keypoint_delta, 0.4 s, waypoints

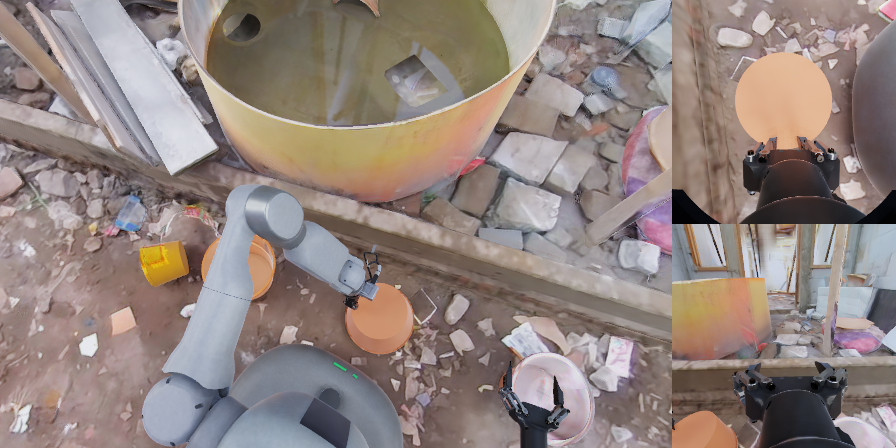R 443 895 -14, 30 29 91, 95 0 -31, 97. L 77 1234 194, 17 98 -8, -46 1 -89, 35. Camera 1411, 0 94 35, 100 0 0

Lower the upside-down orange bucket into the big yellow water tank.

L435509528520493484522494493
